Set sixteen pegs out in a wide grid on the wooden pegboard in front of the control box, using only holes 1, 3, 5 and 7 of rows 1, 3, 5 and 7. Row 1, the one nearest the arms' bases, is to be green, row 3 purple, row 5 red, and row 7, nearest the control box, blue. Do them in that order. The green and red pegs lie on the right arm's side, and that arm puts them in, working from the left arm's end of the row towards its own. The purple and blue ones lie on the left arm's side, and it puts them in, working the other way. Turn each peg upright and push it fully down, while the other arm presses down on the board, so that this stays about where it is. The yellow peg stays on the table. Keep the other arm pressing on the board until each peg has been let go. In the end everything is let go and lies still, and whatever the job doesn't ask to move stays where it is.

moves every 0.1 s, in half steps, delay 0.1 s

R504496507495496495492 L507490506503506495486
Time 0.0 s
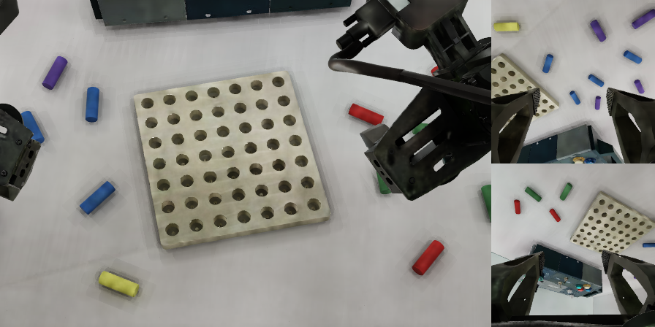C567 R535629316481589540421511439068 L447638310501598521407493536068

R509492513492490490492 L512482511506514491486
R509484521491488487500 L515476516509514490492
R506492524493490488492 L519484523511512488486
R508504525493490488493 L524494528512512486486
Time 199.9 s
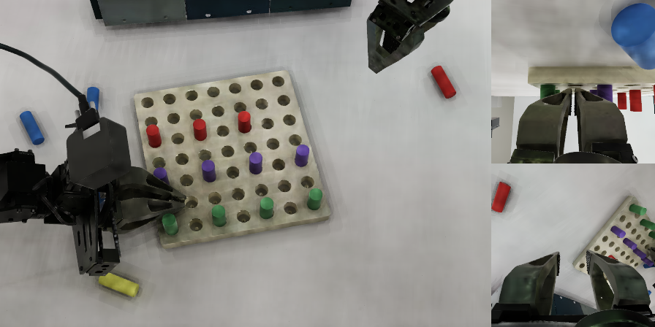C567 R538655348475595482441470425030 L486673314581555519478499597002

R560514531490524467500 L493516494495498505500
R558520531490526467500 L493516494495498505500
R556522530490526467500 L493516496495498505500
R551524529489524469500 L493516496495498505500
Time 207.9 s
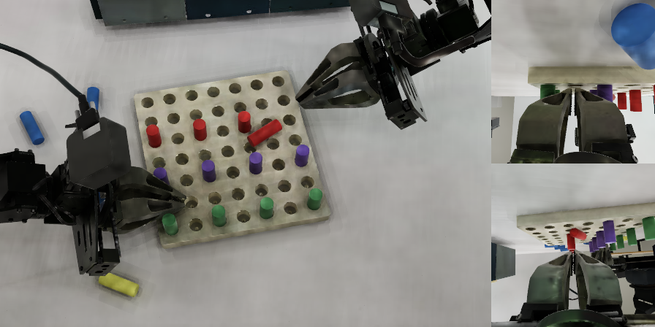C567 R517664340418554481518492402001 L486673314581555519478499597002

R503484497478526490509 L493516496495498505500
R503482495474532489500 L493516496495498505500
R504482493472534487509 L493516496497500505500
R504482491472534487507 L493516496497500505500
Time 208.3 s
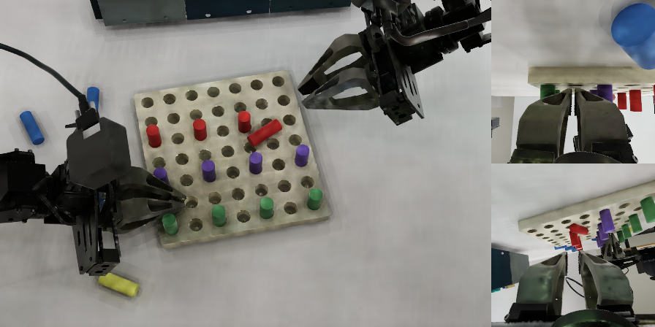C567 R517661340419557487501479402013 L486673314581555519478499597002

R506482491472534487510 L493516494495498505500
R506482491472534487507 L493516494495498505500
R506482491472534487510 L493516496495498505500
R507482489474534488507 L493516496495498505500
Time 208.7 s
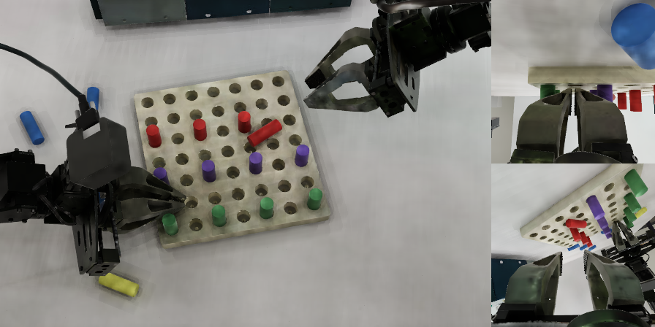C567 R518658340422562493478463410026 L486673314581555519478499597002

R507484487474532488500 L493516496497500505500
R509484488472532487500 L493516496497500505500
R509482488472532487500 L493516494495498505500
R509482490473532485500 L493516494495498505500
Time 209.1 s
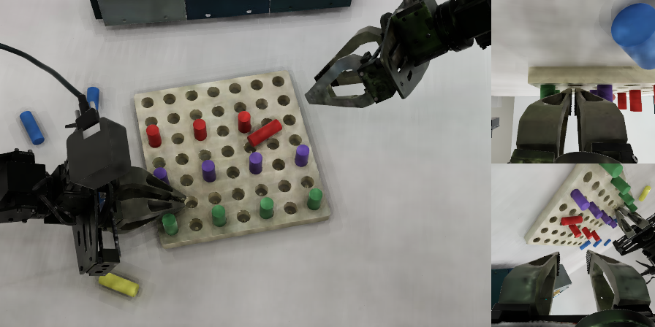C567 R519655339426567499457451425031 L486673314581555519478499597002

R509480490473532485500 L493516496495498505500
R509480488475532486500 L493516496495498505500
R512480486475532486500 L493516496497500505500
R512480486475532486500 L493516496497500505500
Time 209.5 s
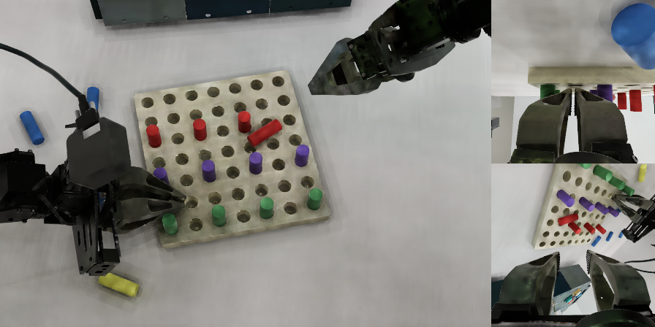C567 R520651338432573502438444446031 L486673314581555519478499597002

R510480486473530485500 L493516494495498505500
R510480486473530485500 L493516494495498505500
R511476488475530486500 L493516496495498505500
R511472490477530486500 L493516496495498505500
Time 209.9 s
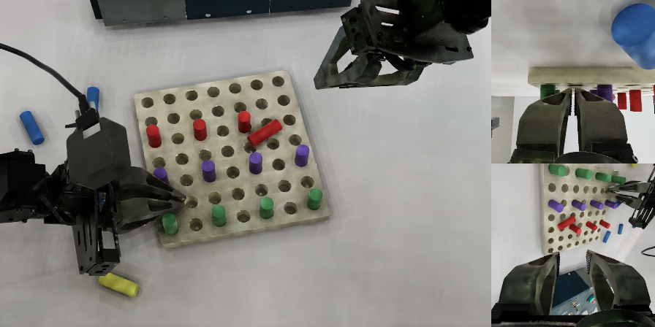C567 R522647336439579501424442471031 L486673314581555519478499597002

R511468490477530486500 L493516494495500505500
R510468492477530486500 L493516496497500505500
R509466490477530486500 L493516494495498505500
R507464489477530486500 L493516494495498505500
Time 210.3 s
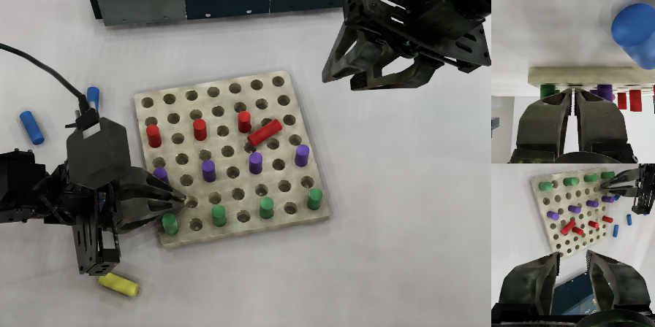C567 R524642334446584499416446498031 L486673314581555519478499597002

R492482490477530486500 L493516496495498505500
R481500493477530486500 L493516496497500505500
R476522498475530486500 L493516496497500505500
R474538504474530488500 L493516494495498505500
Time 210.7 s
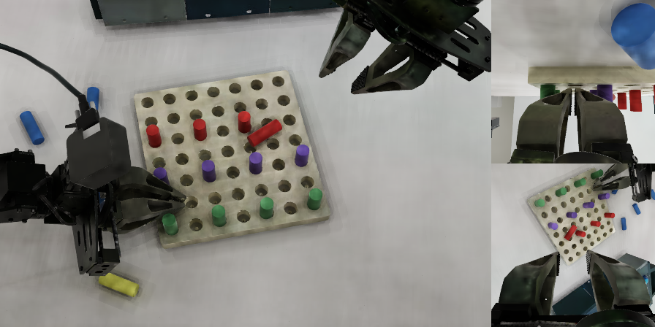C567 R522639332452588496414455524031 L486673314581555519478499597002

R476552506472530487500 L493516494495498505500
R477556509473530485500 L493516496495498505500
R477560511473530485500 L493516496495498505500
R475562510473532485500 L493516496497500505500
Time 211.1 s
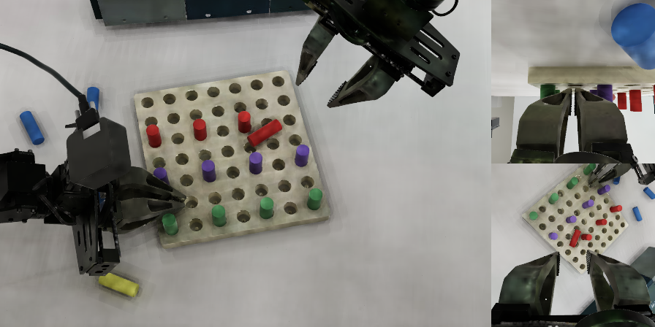C567 R518646333458590489419468548031 L486673314581555519478499597002

R475564510475530486500 L493516496497500505500
R477562509476526488500 L493516496495498505500
R484550506482518491500 L493516496495498505500
R486542507485516492500 L493516496497500505500
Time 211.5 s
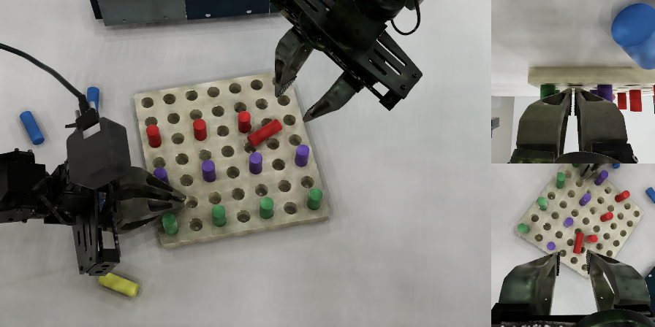C567 R514655334462591483428483567031 L486673314581555519478499597002

R488538505487514493500 L493516496497500505500
R488534505489510493500 L493516494495498505500
R493526504493506494500 L493516496495498505500
R495522503495506497500 L493516496495498505500
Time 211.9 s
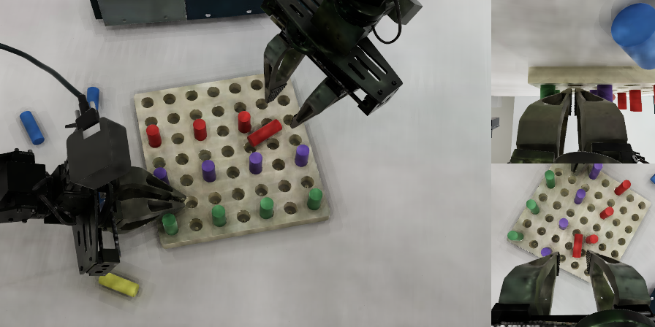C567 R512660335464591479433490574031 L486673314581555519478499597002

R495522503495506497500 L493516496497500505500
R497526503495506497500 L493516494495500505500
R495520503497504497500 L493516494495498505500
R495520503497504497500 L493516494495498505500
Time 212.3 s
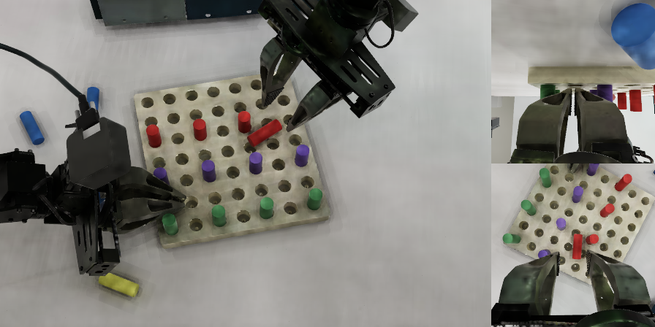C567 R511663336464591478436493576031 L486673314581555519478499597002

R495522503495506497500 L493516496497500505500
R497518503497504497500 L493516496497500505500
R500514500 L493516494495498505500
R500510500 L493516494495498505500
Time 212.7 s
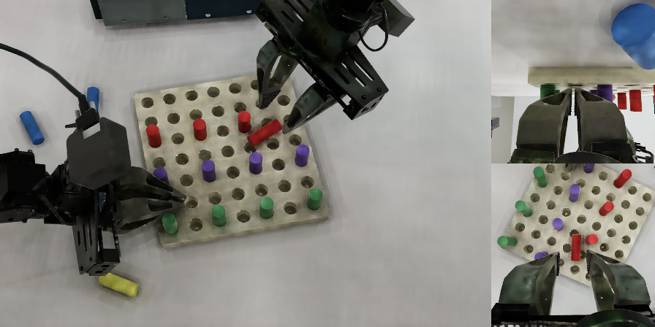C567 R510665336465591477437495578031 L486673314581555519478499597002

R502508500 L493516496495498505500
R502510500 L493516496495498505500
R502508500 L493516496497500505500
R502508500 L493516496497500505500
R500504500 L493516494495498505500
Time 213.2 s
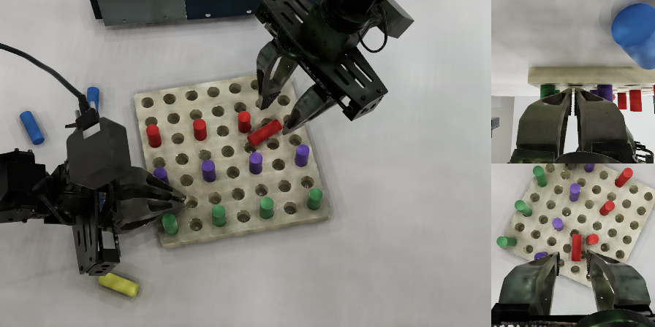C567 R510665336465591477438496578031 L486673314581555519478499597002

L493516494495498505500
L493516496495498505500
L493516496495498505500
R495510503496504499500 L493516496497500505500
R492520506493508496500 L493516496497500505500
R495526503493508496500 L493516496495498505500
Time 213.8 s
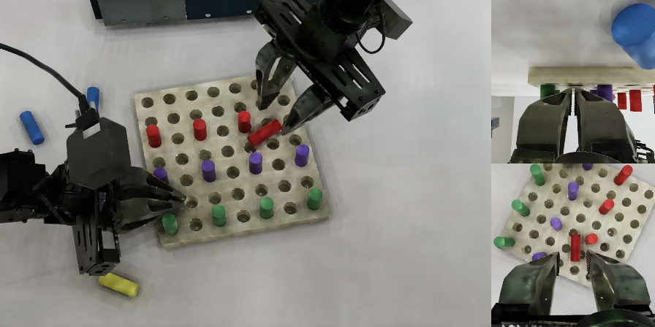C567 R510667336465591476439497579031 L486673314581555519478499597002

R496526501495506497500 L493516494495498505500
R498526500 L493516496497500505500
R498522501 L493516496497500505500
R500520498 L493516494495498505500
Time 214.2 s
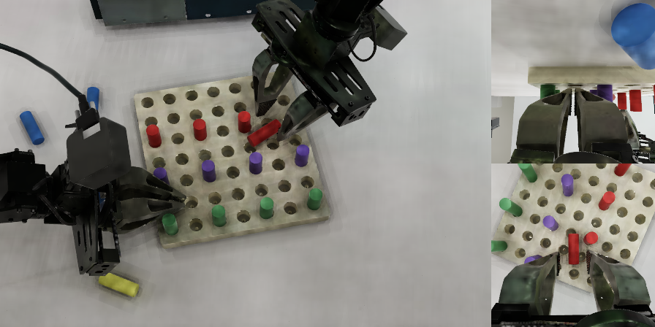C567 R509671337466591475442501581031 L486673314581555519478499597002

R502518499 L493516494495498505500
R503512497500500500469 L493516496495498505500
R501506496500498500469 L493516496495498505500
R501504496500498500483 L493516494495500505500
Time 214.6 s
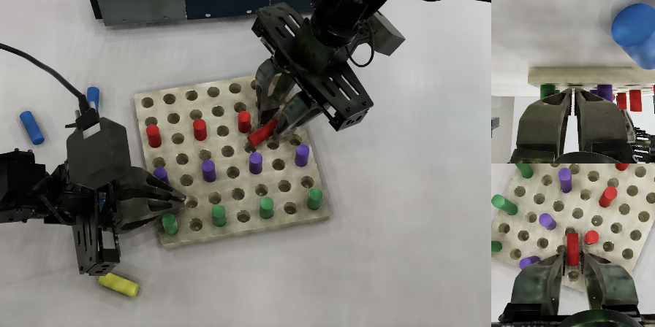C567 R509673337466591475442501582015 L486673314581555519478499597002

R503504497500498500490 L493516496497500505500
R503504497500500500490 L493516494495498505500
R503504497500500500490 L493516494495498505500
R507486496503492503490 L493516496495498505500
R509468496509486504490 L493516496495498505500
R518456492518478509490 L493516496497500505500
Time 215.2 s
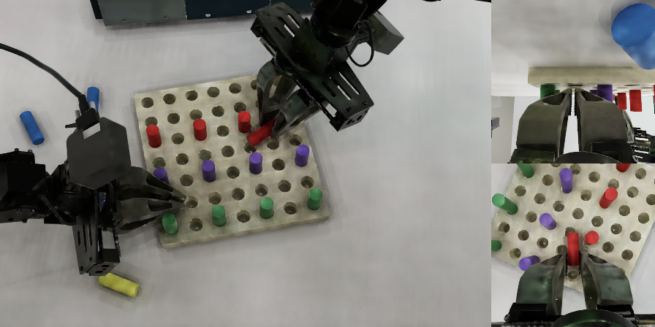C567 R509673337466591475440500580012 L486673314581555519478499597002

R527448490526472512490 L493516496497500505500
R533450492529470515490 L493516496495498505500
R535454492529470515490 L493516494495498505500
R535460492527470515490 L493516496497500505500
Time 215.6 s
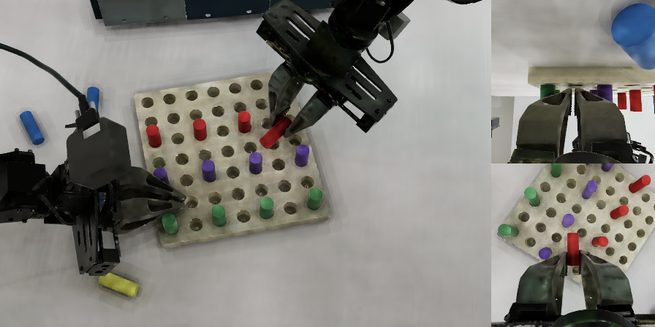C567 R512667334464591482426484566012 L486673314581555519478499597002

R533462492527470515490 L493516496497500505500
R532466494527470515490 L493516494495498505500
R532468494529472515490 L493516494495498505500
R530470495529472515490 L493516496495498505500
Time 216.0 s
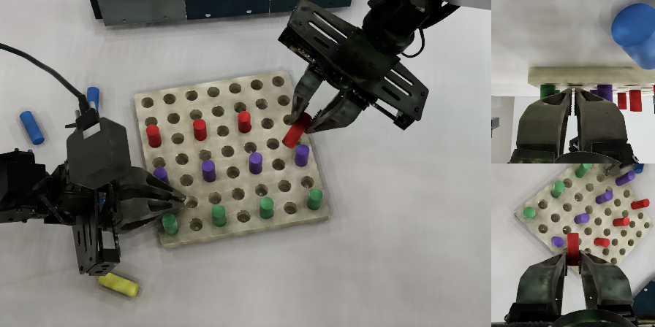C567 R517661333458590489416467544012 L486673314581555519478499597002

R528470496529472515490 L493516496495498505500
R528474496527470515490 L493516496497500505500
R528476496527470515490 L493516496497500505500
R526480502527470515490 L493516494495498505500
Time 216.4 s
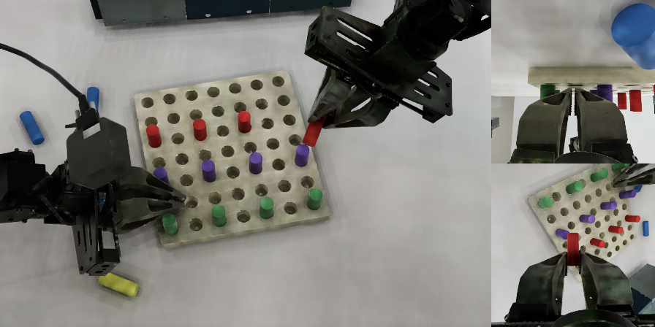C567 R521657332452588496413453518012 L486673314581555519478499597002

R524486504527472515490 L493516494495498505500
R514496510527472517490 L493516496495498505500
R505504514525472516490 L493516496495498505500
R497508512525470516490 L493516496497500505500
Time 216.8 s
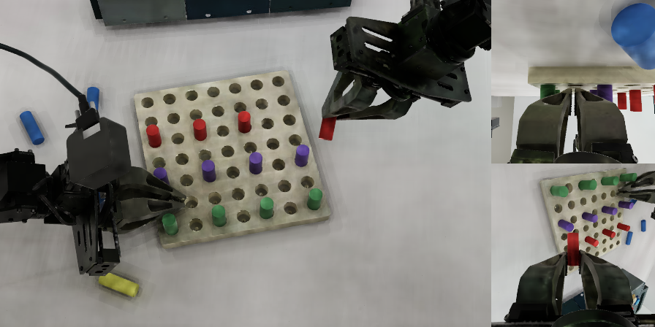C567 R523655333444583501417445490012 L486673314581555519478499597002

R496516507523470514490 L493516496497500505500
R496514509523472514490 L493516496495498505500
R496514507523472516490 L493516494495498505500
R496512509525470516490 L493516496497500505500
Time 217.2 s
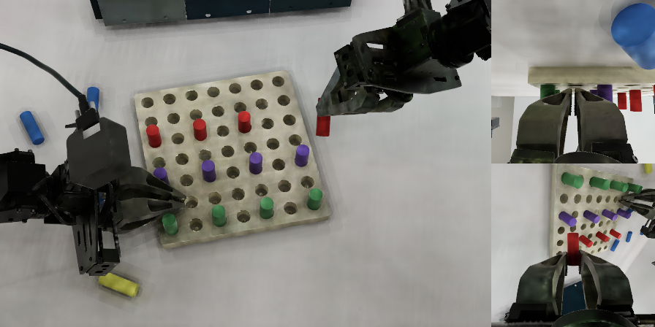C567 R522658335438578502427442464012 L486673314581555519478499597002

R493510511525470516490 L493516496497500505500
R493510511525470516490 L493516494495498505500
R493510511525470516490 L493516496495498505500
R494508509525470516490 L493516496495498505500
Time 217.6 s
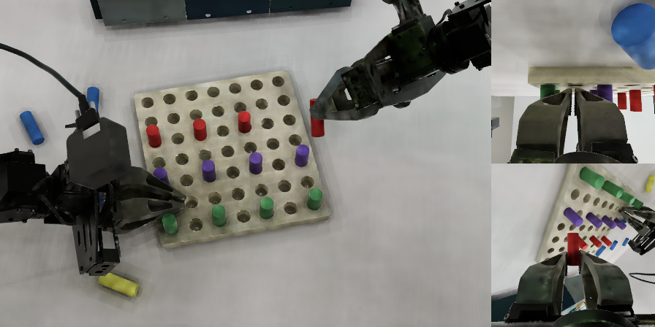C567 R520660336431572500442445440012 L486673314581555519478499597002

R496506509525470516490 L493516494495500505500
R496506509525470516490 L493516496497500505500
R496506509524470518490 L493516494495498505500
R494504507524468518490 L493516494495498505500
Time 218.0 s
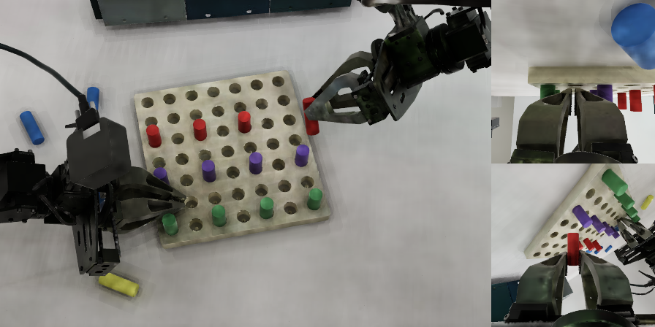C567 R518661337425566497462453421012 L486673314581555519478499597002

R496504507525470516490 L493516496495498505500
R496504507525470516490 L493516496497500505500
R497504505525468516490 L493516496497500505500
R499504506525468516490 L493516494495498505500
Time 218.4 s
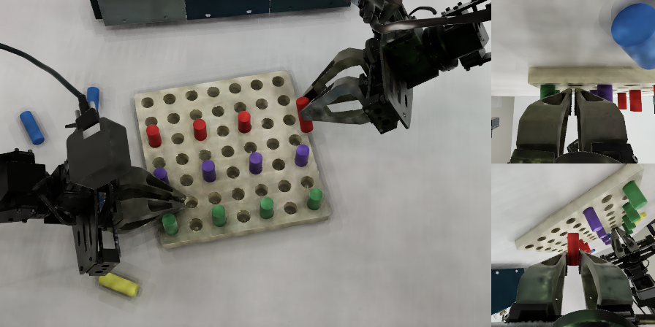C567 R517663337421560491484465408012 L486673314581555519478499597002

R499504506527468517490 L493516494495498505500
R499504504525470516490 L493516496495498505500
R499502504523472516490 L493516496495498505500
R501500502518476513490 L493516496497500505500
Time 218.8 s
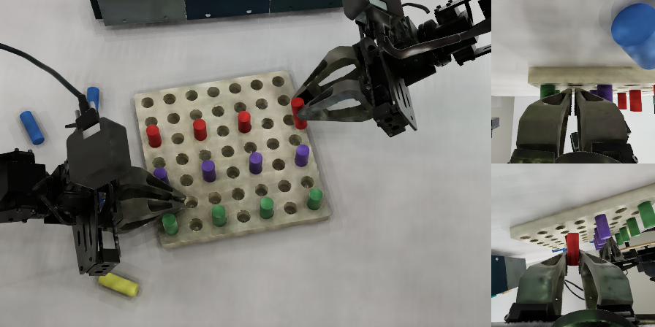C567 R516664338418555484506481402012 L486673314581555519478499597002

R501500502514480512490 L493516496497500505500
R503504503508488508490 L493516494495498505500
R501508502505492505490 L493516494495498505500
R501510504 L493516496495498505500
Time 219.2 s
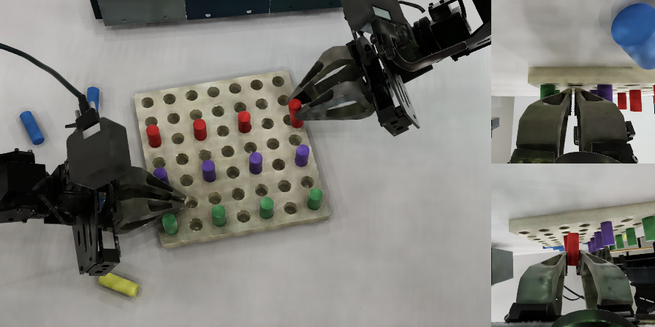C567 R515665338418553479519491402012 L486673314581555519478499597002

R499512504 L493516496495498505500
R499508504 L493516496497500505500
R501508502 L493516496497500505500
R502510500 L493516494495498505500
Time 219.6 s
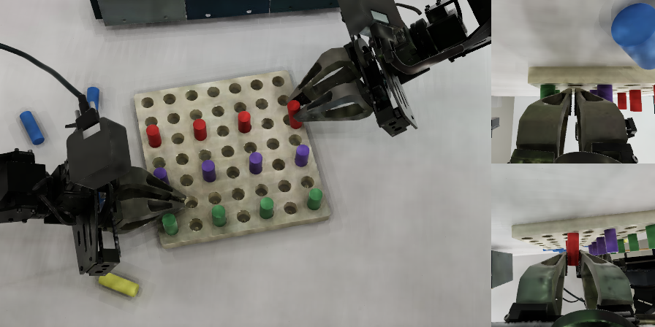C567 R515667339418553479520491402012 L486673314581555519478499597002

R502510499 L493516494495498505500
R503510497 L493516496495498505500
R503508497 L493516496495498505500
R503508495 L493516496497500505500
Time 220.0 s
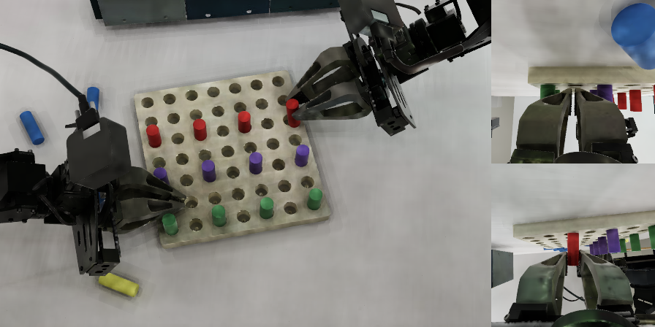C567 R515667339417552479520492402012 L486673314581555519478499597002

R505510495 L493516496497500505500
R505510495 L493516494495498505500
R505510495 L493516494495498505500
R505508497 L493516496495498505500
R502504499 L493516496495498505500
R501502502 L493516494495500505500
R499504504 L493516494495500505500
R499504504 L493516494495498505500
R499506504 L493516496497498505500
R497504505 L493516496497500505500
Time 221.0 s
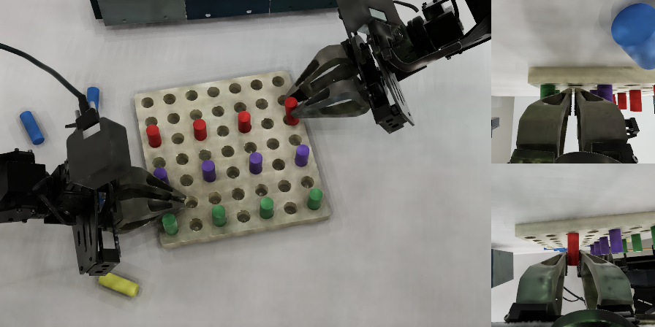C567 R514667340417552478521492402012 L486673314581555519478499597002

R497504503 L493516496495498505500
R498504501 L493516494495498505500
R496506501 L493516496497500505500
R496506501 L493516496497500505500
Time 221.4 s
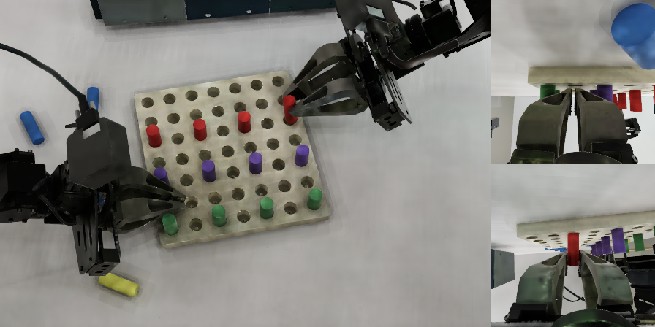C567 R514667341417552478520492402012 L486673314581555519478499597002

R496508499 L493516494495498505500
R496510499 L493516494495498505500
R497514497 L493516496495498505500
R497516497 L493516496495498505500
R499520496 L493516496497500505500
R501526494 L493516496497500505500
R502526492 L493516494495498505500
R501524494 L493516494495498505500
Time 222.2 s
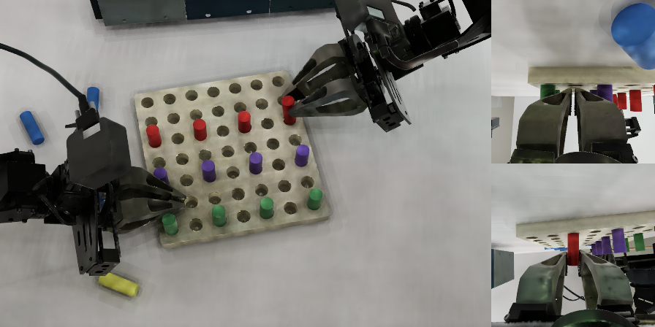C567 R513668340417551478521492402012 L486673314581555519478499597002

R503520495 L493516496495498505500
R503504497 L493516496495498505500
R503504497 L493516494495500505500
R503504497 L493516496497500505500
R503504497 L493516494497500505500
R503504497 L493516494495498505500
R503504497 L493516494495498505500
R503504497500502502520 L493516496495498505500
R503504497500502502520 L493516496495498505500
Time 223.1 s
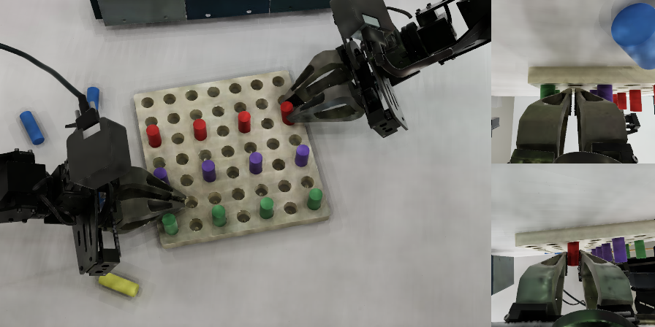C567 R513670340417552479520492402014 L486673314581555519478499597002

R503504497498502501515 L493516494495500505500
R501498496 L493516496497500505500
R503496497 L493516494495498505500
R503498497 L493516494495498505500
